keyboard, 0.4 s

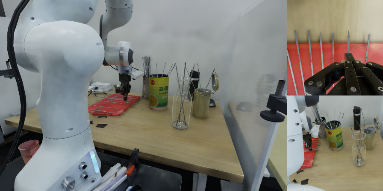R -117 318 915, 0 100 -1, -35 -1 -94, 3. Camera 386, 0 31 95, 100 0 0

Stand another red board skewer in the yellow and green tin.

> d1 r5 l1 x3
